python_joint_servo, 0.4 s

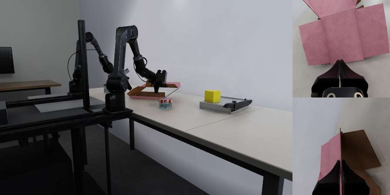R joints 29 106 -41 39 -37 54, 427 -174 102, 90 4 -43, -40 -29 -87, 3. L joints -15 101 -32 52 -28 -6, 329 114 65, 51 -54 -67, -84 -46 -27, 0. Camera -471 -1174 271, 58 79 -18, 80 -60 -1
right.servo_j([0.501, 1.851, -0.723, 0.672, -0.646, 0.943])
right.gripper.move(0.003)
left.servo_j([-0.265, 1.757, -0.559, 0.903, -0.495, -0.097])
left.gripper.move(0.000)

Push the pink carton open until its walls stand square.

right.gripper.move(0.000)
left.servo_j([-0.253, 1.817, -0.581, 0.983, -0.594, -0.134])
